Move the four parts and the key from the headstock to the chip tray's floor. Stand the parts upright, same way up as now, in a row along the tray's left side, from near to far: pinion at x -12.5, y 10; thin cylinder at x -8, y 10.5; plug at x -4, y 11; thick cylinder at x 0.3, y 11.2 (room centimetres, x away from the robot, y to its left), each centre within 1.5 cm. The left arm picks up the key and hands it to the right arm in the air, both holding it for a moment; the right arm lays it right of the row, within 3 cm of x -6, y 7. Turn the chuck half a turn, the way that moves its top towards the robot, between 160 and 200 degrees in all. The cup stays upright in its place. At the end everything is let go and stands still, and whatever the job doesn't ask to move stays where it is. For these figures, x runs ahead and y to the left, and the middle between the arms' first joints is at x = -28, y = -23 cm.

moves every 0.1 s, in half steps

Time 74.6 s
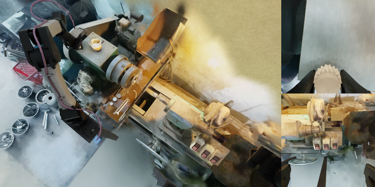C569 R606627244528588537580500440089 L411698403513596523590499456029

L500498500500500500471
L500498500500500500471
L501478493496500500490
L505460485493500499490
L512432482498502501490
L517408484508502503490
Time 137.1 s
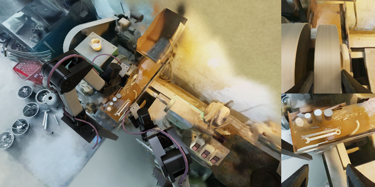C569 R497724304457571556579500561045 L486706358545567560580500440031

L478528468526498480490
L482526473520498485490
L484526477507498495490
L487524479
L488524481493498505490
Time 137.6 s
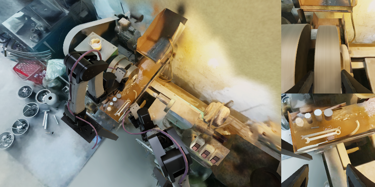C569 R497724304457571556579500561045 L484707356551553568580500440031

L488526481492498508490
L488526481492498506490
L488526481492498506490
L489524483492498506490
L489522485492498508490
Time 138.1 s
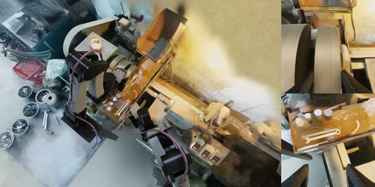C569 R497724304457571556579500561045 L484707356551552569580500441031

L489522485492498508490
L489522485490498508490
L490520487492500506490
L490520487492500506490
L490520487492500506490
L490520487492500506490
L490520487492500506490
L490518487492500506490
L492518486492500506490
L490520487492500506490
L490518487492500506490
L490520487492500506490
L493520490492500506514
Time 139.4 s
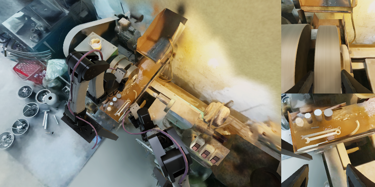C569 R497724304457571556579500561045 L484707356551552569581500441031

L494520492493500505514
L486524482482500514513
L494494496485500511500
L493484494478500514500
L492480492477500516500
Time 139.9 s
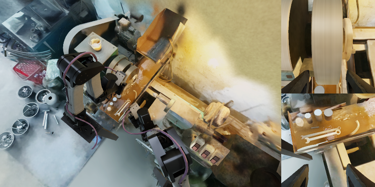C569 R497724304457571556579500561045 L479714349541571558581501442044

L498462501479502513500
L513438516488502507500
L519422525491504504500
L516416523491504504500
L515406520489504505500
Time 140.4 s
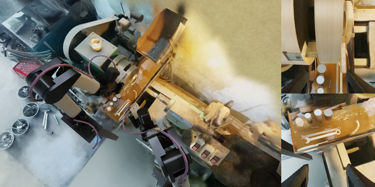C569 R497724304457571556579500561045 L476708345529585544581502442044

L514398518488504503500
L516382523489504500500
L517374525491504499500
L524378536500504494500
L529384544506504489500
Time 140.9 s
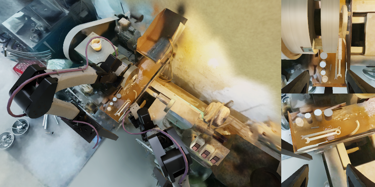C569 R497724304457571556579500561045 L476694345521592534581503442044

L530410546515504483500
L535424552521504478500
L537434552524504475500
L541432556526504474500
L542432558527504471500
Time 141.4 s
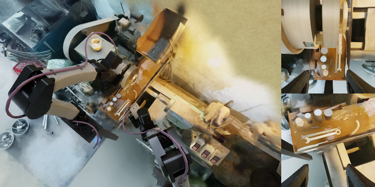C569 R497724304457571556579500561045 L475691344517594529581503442044

L543432560527504471500
L545432559527504471500
L545432559528504473500
L543436556526504474500
L537450547524504479500
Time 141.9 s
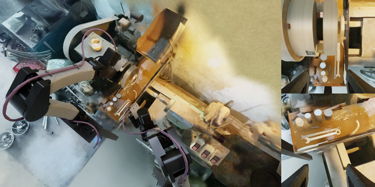C569 R497724304457571556579500561045 L477685348524591535581501441044

L527470532516502487500
L517486521510502492500
L512492512507500495500
L508496508
L502500506
